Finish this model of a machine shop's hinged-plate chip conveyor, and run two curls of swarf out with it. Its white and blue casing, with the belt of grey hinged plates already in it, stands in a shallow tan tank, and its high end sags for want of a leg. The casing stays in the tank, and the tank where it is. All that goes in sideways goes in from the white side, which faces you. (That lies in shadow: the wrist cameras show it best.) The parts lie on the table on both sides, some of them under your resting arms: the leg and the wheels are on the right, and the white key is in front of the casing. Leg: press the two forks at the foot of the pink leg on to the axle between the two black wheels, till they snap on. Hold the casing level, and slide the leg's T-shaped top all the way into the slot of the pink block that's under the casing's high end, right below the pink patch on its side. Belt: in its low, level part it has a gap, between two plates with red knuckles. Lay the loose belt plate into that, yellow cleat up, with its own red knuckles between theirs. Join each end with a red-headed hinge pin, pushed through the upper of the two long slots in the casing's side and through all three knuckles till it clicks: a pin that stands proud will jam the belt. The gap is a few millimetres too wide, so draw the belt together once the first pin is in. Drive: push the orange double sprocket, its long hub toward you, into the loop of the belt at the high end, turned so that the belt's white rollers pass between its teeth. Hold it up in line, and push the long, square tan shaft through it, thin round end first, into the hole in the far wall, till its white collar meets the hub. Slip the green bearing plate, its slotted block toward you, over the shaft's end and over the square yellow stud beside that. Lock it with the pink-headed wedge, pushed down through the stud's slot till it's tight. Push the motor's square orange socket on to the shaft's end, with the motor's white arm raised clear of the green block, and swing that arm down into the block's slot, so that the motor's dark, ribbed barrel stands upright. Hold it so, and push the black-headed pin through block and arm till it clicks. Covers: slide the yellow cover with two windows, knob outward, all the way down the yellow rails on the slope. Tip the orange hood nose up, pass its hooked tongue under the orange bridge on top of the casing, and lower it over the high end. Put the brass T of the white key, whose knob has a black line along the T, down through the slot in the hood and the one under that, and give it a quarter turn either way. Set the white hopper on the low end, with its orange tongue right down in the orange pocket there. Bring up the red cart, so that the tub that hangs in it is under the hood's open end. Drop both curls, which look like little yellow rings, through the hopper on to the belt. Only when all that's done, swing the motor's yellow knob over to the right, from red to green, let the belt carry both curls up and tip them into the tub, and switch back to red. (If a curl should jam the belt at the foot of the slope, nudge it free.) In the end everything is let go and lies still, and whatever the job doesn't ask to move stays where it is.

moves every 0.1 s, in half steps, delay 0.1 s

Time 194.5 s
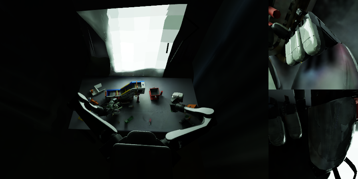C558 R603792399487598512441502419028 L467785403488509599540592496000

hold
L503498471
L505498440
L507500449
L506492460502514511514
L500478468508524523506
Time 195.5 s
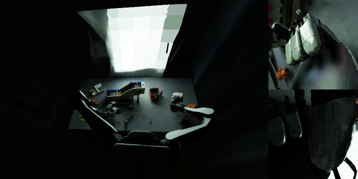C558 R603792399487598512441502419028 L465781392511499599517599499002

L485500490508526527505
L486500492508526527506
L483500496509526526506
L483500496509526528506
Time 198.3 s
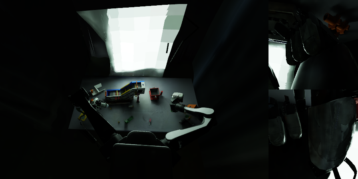C558 R603792399487598512441502419028 L448783388585539535448555566014

L501502496
L503502495
L502502497
hold
L495502497504512512505
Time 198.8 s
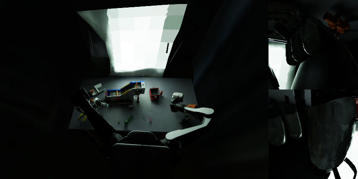C558 R603792399487598512441502419028 L448783388585539535448555566014

L488504496506522523505
L486500500509524526506
L486498502511524527506
L487500501511526527506
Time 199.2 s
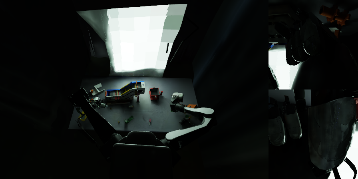C558 R603792399487598512441502419028 L445784386581554522451542577016

L490500500511526527506
L488500499511526527506
L490500500511524527506
L488500499509526528507
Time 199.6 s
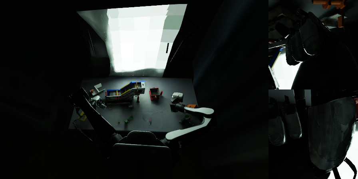C558 R603792399487598512441502419028 L442785386571569512460527588019

L493500500509524526506
L490502500509524526506
L492502501511524527506
L490502500509526528507
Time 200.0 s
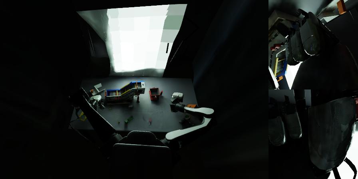C558 R603792399487598512441502419028 L438785386556582505472513595021

L493502500508526527506
L493504500508524527506
L494504501509524526506
L496504499509524526507
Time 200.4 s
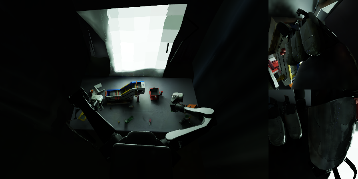C558 R603792399487598512441502419028 L436785387538592501488503599024

L493504500508524527506
L493506500507524529506
L493506500508524527506
L494506501508524527506
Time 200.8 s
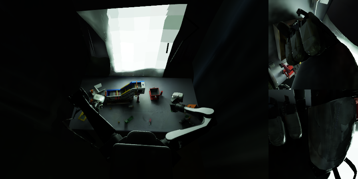C558 R603792399487598512441502419028 L433786387517598502506497600027

L492506501508524530506
L492506504508524527507
L491508506508524527506
L486510510507524529507
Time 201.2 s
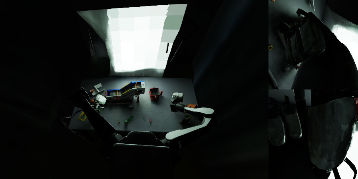C558 R603792399487598512441502419028 L431787388495600506525495597030

L485510514508522530506
L483510520509522528506
L487512522507520525506
L489510516505512518505
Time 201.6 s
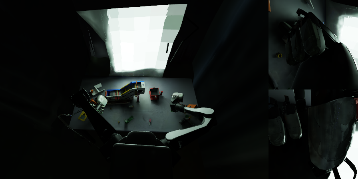C558 R603792399487598512441502419028 L428789391476596514541497591032

L491508516504508512506
L494508515503508509506
L494506515503508509505
L494506513503506509500
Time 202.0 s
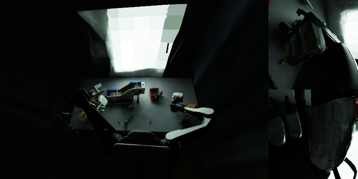C558 R603792399487598512441502419028 L426790394469593518546498589034

L495504511503504507500
L496504509501504506500
L496504512503504507500
L496504512503504507500
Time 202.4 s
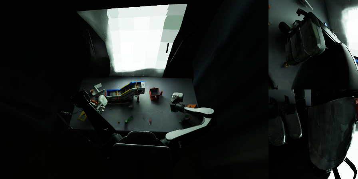C558 R603792399487598512441502419028 L425790396465591520549499587034

L498504506
hold
hold
hold
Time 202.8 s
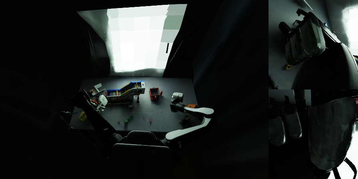C558 R603792399487598512441502419028 L424791397464591521550500587034

L496516502
L494530505
L495534504
L494528501
L496516502
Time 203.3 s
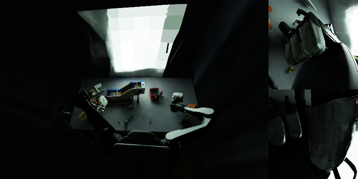C558 R603792399487598512441502419028 L424796398464591521550500587034

L496512502
L496512502
L496514502
L497512500
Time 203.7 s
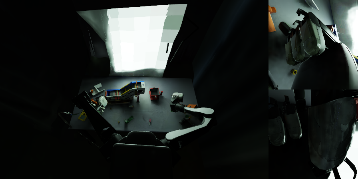C558 R603792399487598512441502419028 L423799398464591521550500587034

L496510502
L496510502
L498512503
L500508500500500500464
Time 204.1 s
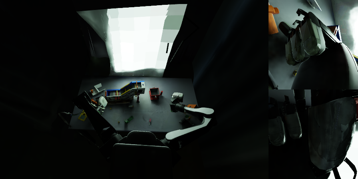C558 R603792399487598512441502419028 L422801399463591521550500587034

L500504500500500500464
L500500500501500498480
L500500500501500498487
L500500500500500500487
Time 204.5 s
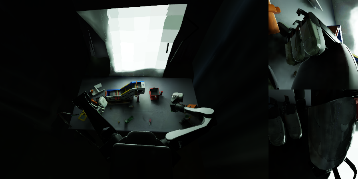C558 R603792399487598512441502419028 L422801398464591521550500586018

L500500500500500500487
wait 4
L505466496
L509432491500502500490
L531436480497512500490
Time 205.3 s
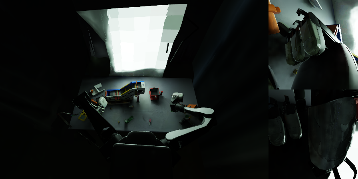C558 R603792399487598512441502419028 L424797397465591520550500586018

L549456471496518502490
L564474461493520500490
L549488468491514499490
L549490476493516500490
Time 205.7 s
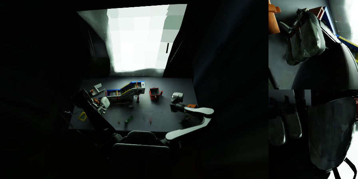C558 R603792399487598512441502419028 L434791391467592521561504579018

L555488477494520501490
L571488472494524498490
L550494477494516498490
L551494479496516499490
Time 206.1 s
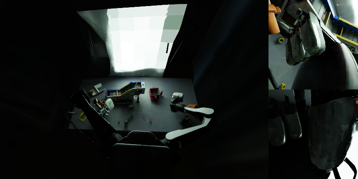C558 R603792399487598512441502419028 L445789387470593522571506570018

L561494479494522501490
L575492477494526498490
L549496483494516498490
L546498486493516500490
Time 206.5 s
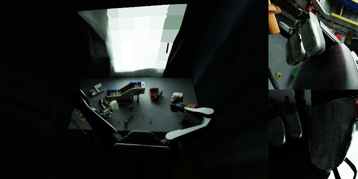C558 R603792399487598512441502419028 L456788383474594523580508559018

L559496485494522501490
L573494483496528499490
L576498482493528500490
L575498487492528501490
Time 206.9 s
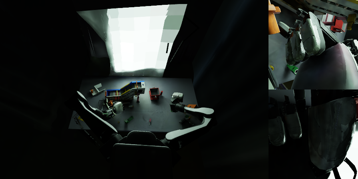C558 R603792399487598512441502419028 L467787381476594523588511546018

L576496489492526501490
L577496491492526501490
L578496493493526503490
L577494498495526504490
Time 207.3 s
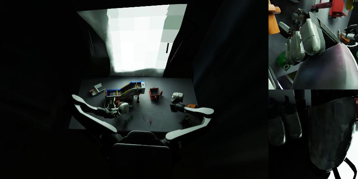C558 R603792399487598512441502419028 L482786381479595523595514529018

L553498498496518502490
L552494499495516504490
L560490501495520507490
L575484504497522505490
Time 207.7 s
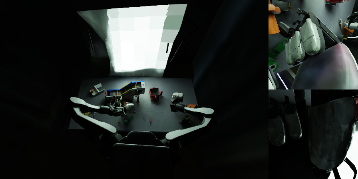C558 R603792399487598512441502419028 L494784381479595523597517516018

L553492498495514504490
L550490498497512508490
L559484502499516512490
L575472515508524513490
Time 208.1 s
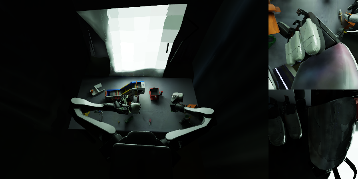C558 R603792399487598512441502419028 L505782381477595521597522505018

L557482506503516507490
L551484504502510511490
L556480510505510518490
L568472518510514517490
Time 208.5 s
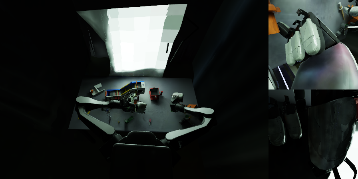C558 R603792399487598512441502419028 L515778382471593525595530498018

L553480508505512511490
L536478518511504520490
L530470533518496530490
L520462541526494533490
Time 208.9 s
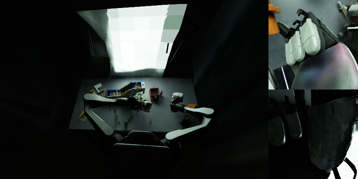C558 R603792399487598512441502419028 L523773387459586531590543499018

L507464532524492532490
L499480516513494519490
L500494507504498508490
hold
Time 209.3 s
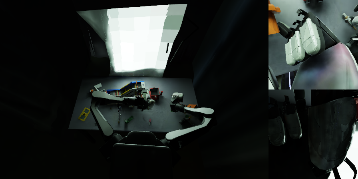C558 R603792399487598512441502419028 L525769390448576538584554506018

hold
hold
hold
L498500510502502501490
L495500521502504504490
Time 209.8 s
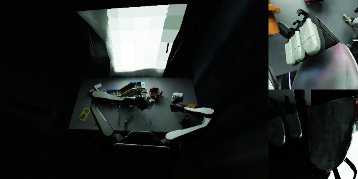C558 R603792399487598512441502419028 L524769391447576538583555507018

L496500517
L496500517
L497500518
L500500514
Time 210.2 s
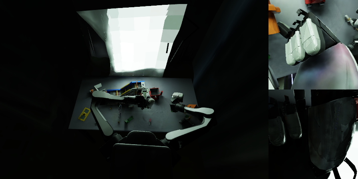C558 R603792399487598512441502419028 L524769394446575539583556505018

L498498513500498503490
L496498512501500506490
L496498509
L501500506500500497490
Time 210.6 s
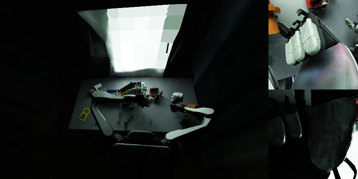C558 R603792399487598512441502419028 L523769396444573539581558507018

L505500506500500490490
L503500509500500493490
L496502512502500501490
L497502508
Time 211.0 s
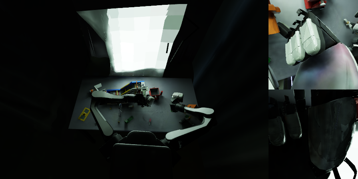C558 R603792399487598512441502419028 L524769397447575539583555506018

L499500504
hold
hold
L501500513
L498500523
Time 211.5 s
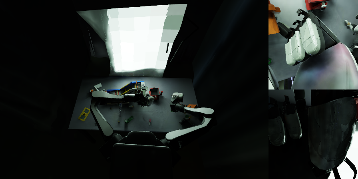C558 R603792399487598512441502419028 L523769398446575539582556506018

L497500529499498502490
L498500528
L499500519
L500500514
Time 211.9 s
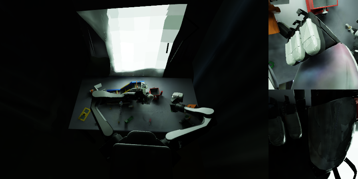C558 R603792399487598512441502419028 L523769404445574539582557507018

L501500513
L501500513
L500498510
L500498510
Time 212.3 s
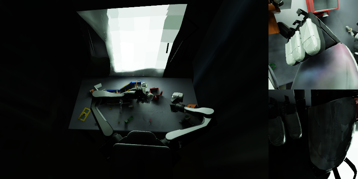C558 R603792399487598512441502419028 L522769406445574539582557507018

L502500511
L502500511
L501500508
hold
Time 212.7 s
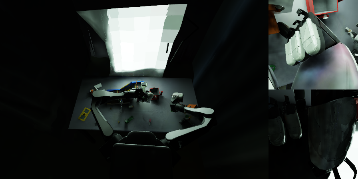C558 R603792399487598512441502419028 L522769407445574538582557507018

hold
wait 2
L500500503
L500500507502502501490
L499500509
